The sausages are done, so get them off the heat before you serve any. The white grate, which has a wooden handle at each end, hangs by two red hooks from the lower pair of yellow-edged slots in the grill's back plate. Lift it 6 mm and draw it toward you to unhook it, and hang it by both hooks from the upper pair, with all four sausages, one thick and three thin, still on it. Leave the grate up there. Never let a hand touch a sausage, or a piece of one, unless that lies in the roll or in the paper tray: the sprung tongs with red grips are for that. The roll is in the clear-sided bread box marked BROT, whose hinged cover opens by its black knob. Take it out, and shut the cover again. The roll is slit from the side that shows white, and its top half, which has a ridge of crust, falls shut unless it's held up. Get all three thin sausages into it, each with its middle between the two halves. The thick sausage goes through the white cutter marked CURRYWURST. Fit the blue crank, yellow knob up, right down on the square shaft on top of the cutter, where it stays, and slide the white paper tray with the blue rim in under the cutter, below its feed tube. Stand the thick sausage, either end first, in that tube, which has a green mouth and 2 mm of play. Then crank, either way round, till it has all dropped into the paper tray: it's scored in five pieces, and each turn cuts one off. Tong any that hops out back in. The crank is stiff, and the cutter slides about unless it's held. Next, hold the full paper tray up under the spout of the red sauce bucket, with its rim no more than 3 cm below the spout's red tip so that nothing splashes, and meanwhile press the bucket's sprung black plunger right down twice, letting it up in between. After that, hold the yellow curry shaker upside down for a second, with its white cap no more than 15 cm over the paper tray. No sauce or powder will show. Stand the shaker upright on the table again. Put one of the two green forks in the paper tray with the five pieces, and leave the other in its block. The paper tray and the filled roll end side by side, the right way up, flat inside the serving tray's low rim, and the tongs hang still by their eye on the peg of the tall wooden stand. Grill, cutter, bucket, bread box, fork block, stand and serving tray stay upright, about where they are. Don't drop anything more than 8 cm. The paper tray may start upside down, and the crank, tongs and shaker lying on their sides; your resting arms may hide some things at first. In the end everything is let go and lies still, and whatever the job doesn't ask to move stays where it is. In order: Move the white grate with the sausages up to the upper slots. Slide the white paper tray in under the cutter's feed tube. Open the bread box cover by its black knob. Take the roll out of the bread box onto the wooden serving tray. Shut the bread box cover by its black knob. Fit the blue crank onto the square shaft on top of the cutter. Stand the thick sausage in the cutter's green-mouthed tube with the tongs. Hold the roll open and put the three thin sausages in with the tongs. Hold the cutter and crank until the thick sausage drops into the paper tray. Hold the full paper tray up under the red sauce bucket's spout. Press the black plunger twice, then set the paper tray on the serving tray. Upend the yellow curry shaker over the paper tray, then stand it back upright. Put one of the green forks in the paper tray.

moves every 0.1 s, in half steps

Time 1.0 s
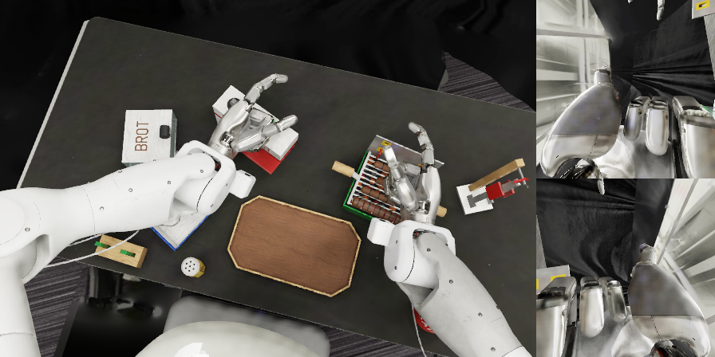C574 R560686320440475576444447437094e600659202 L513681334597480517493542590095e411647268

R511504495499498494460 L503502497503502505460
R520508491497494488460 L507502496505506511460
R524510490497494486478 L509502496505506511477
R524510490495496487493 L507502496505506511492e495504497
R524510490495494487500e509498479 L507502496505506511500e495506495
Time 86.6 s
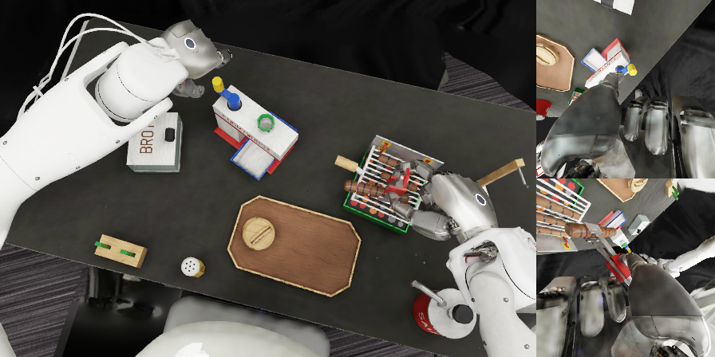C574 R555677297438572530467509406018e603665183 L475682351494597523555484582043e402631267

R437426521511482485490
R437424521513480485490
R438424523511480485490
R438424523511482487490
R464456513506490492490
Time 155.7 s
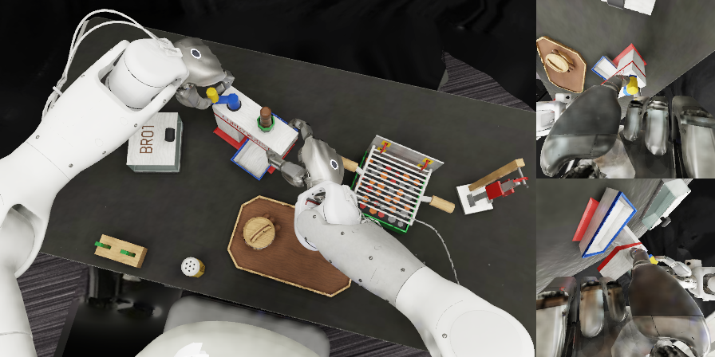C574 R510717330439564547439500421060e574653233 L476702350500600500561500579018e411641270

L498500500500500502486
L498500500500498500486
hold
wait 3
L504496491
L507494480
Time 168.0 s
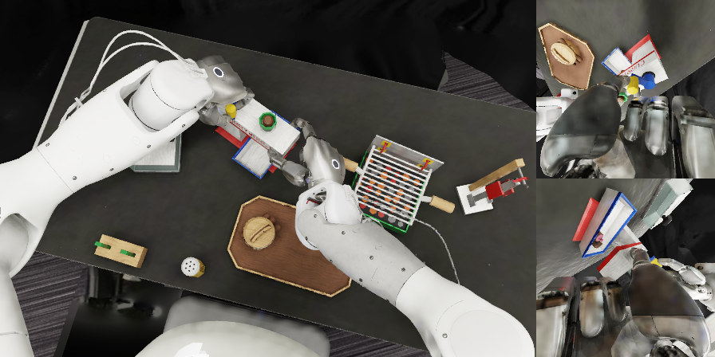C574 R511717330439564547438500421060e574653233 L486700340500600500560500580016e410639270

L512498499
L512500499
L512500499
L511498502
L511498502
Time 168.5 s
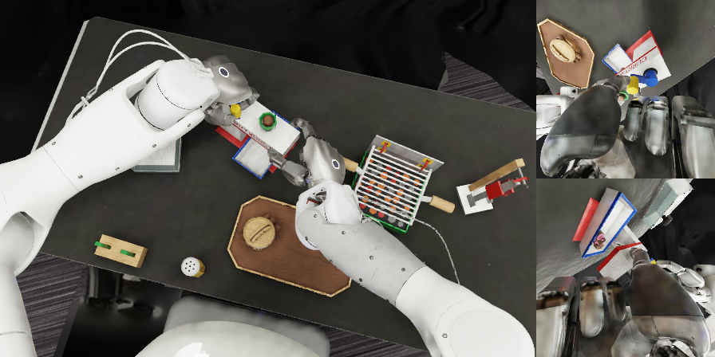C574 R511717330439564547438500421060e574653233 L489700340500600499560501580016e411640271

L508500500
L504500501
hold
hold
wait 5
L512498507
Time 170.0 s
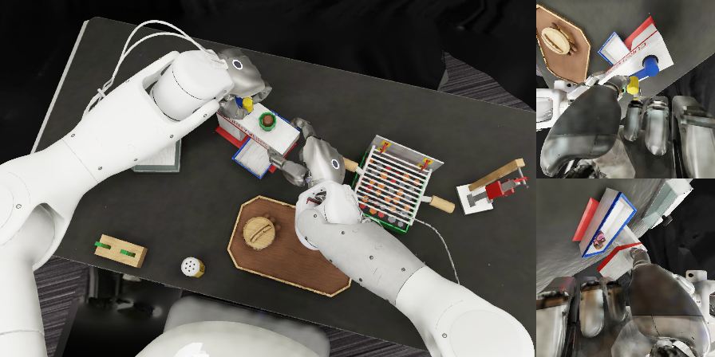C574 R511716330439564547439500421060e574653233 L495700344501600499561500580016e418640273

L511500528
L507500519
L501500520
L496500528
L496500528
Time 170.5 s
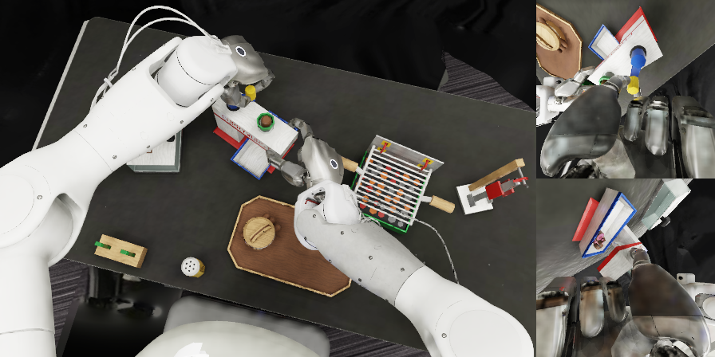C574 R510716330439564547439500420060e574653233 L496700351501600499560500580016e424640275

L498500519
R504500501 L494500516
L487498522
L485498524
L490500517
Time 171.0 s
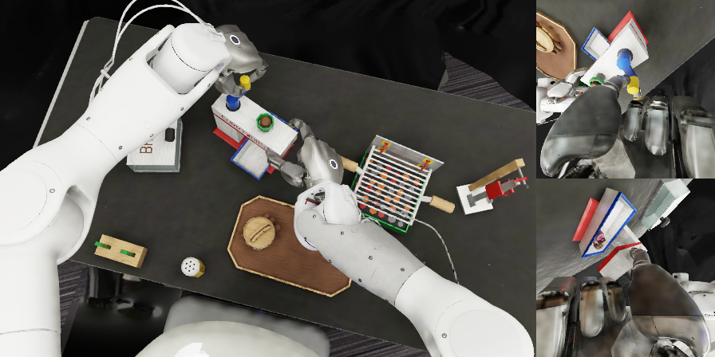C574 R510716330439564546440500420060e574653233 L493700356500600499560500580016e428639276

L486500512
L478498511
L474498512
L483500508
L482500504
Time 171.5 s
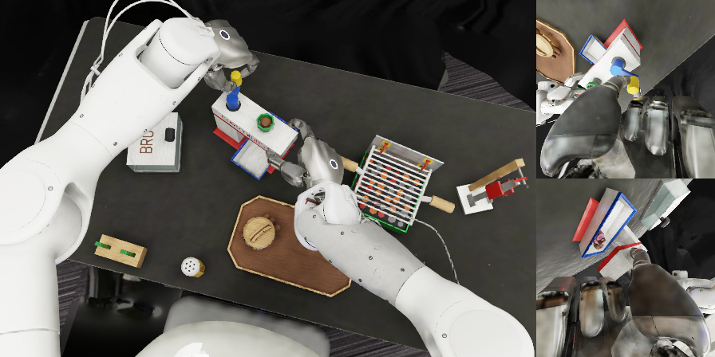C574 R510716330439564546440500420060e574653233 L488700358500600499560500580016e427638276

L475498500
L471498499
L482500500
L484500494
L478498487
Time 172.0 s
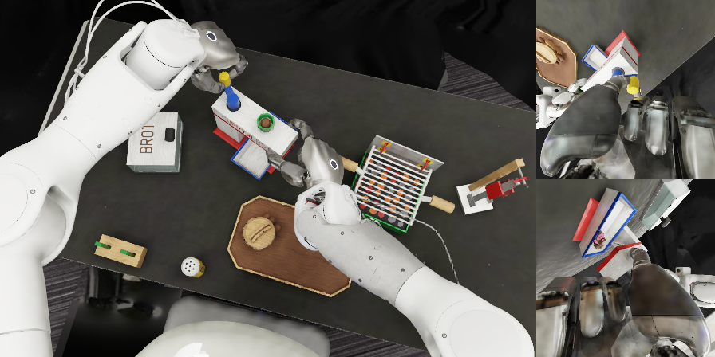C574 R510717330439564546439500420060e574653233 L483700358500600500560500580016e422638275

L474500486
L483500490
L488500486
L489500478
L488500476
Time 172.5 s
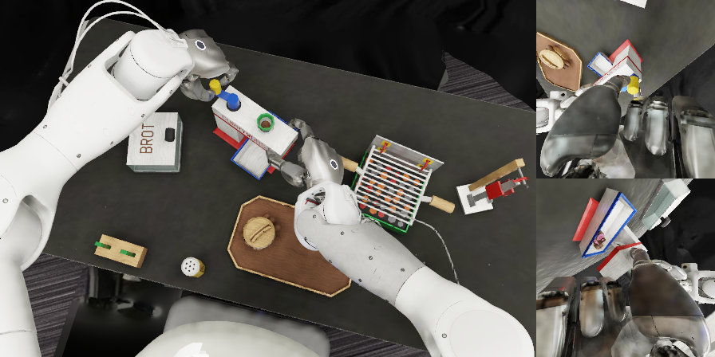C574 R510717330439564546439500420060e574653233 L478700353500600500560500580016e415638272

L490500484
L496500482
L500500475
L502500473
L502500481
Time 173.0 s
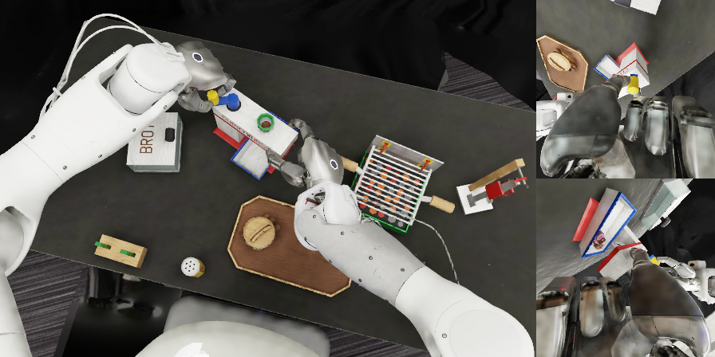C574 R510717330439564546439500420060e574653233 L477700347500600500560500580016e409638270

L508500482
L513500476
L517500475
L512500483
L518500488
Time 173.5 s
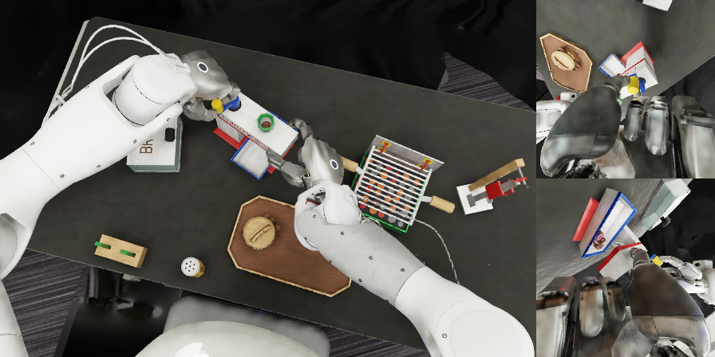C574 R510717330439564547439500420060e574653233 L479700343500600501560500580016e407638269

L525500486
L529500483
L522500489
L525500494
L530500497
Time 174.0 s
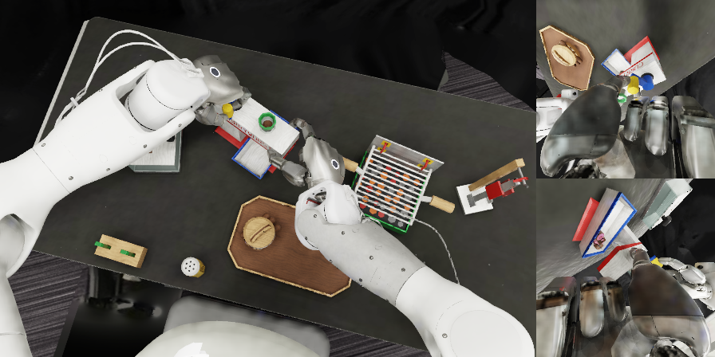C574 R511717330439564547439500421060e574653233 L486700340500600500560500580016e409639270

L533498498
L521498501
L520500506
L524500513
L525500517
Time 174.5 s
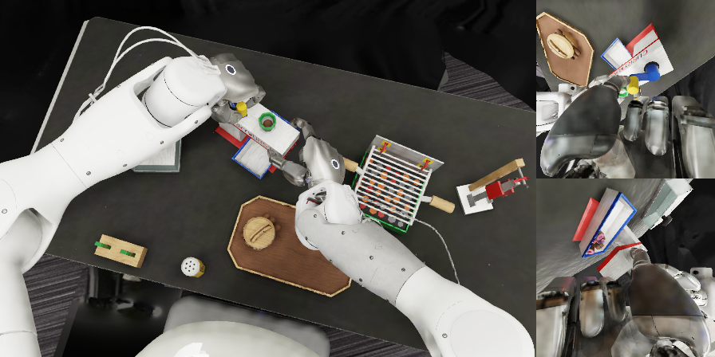C574 R511717330439564547439500421060e574653233 L492700341501600499560501580016e414640272

L515500513
L510500516
L512500524
L512500526
L507500519
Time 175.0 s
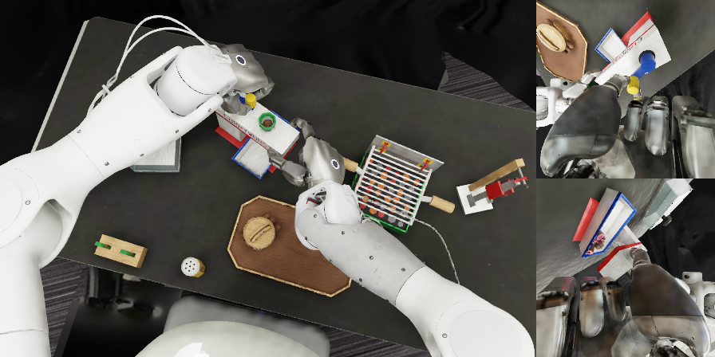C574 R511716330439564547439500421060e574653233 L496700346501600499561500580016e421640274

L499500523
L497500530
L497500530
L498500519
L492500518
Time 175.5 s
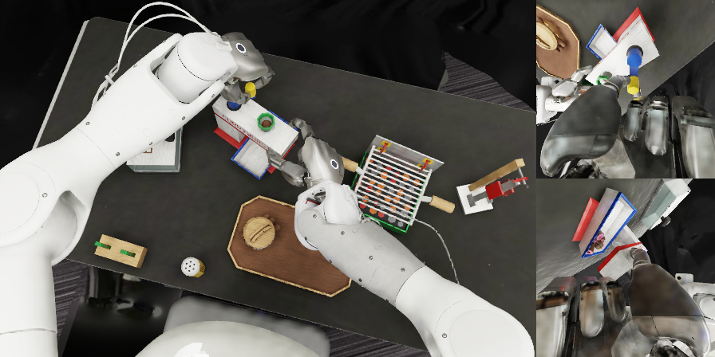C574 R510716330439564547439500421060e574653233 L496700352501600499560500580016e426639275

L487500522
L485500524
L490500517
L486500512
L479500513
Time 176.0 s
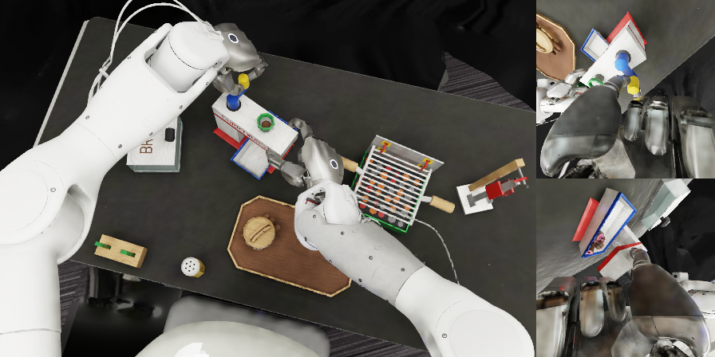C574 R510716330439564546439500420060e574653233 L492700357501600500560500580016e428639276

L475498514
L483498508
L482500502
L476500502
L471498501
